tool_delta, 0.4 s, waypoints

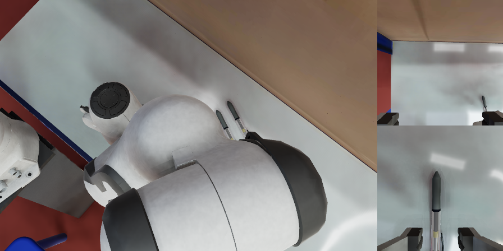R -128 1020 252, 1 100 -1, 90 -2 -44, 35. L -204 751 505, 1 100 1, 78 0 -62, 78. Camera 1063, 0 96 27, 100 0 0

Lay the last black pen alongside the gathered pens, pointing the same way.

R501495525502500501501
